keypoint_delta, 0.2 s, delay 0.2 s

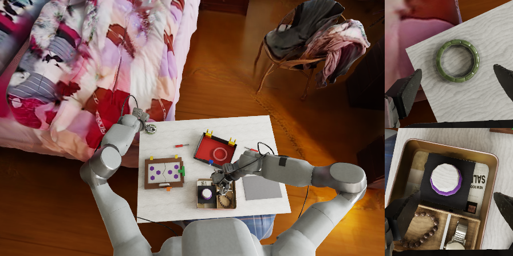R 95 1266 292, -46 88 -11, -21 2 98, 85. L -267 1310 642, 12 93 36, 96 -1 -30, 81. Camera 1391, -1 90 44, 100 1 0

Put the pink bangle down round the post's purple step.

R514495555502506500519507526 L500500500504500499496500501
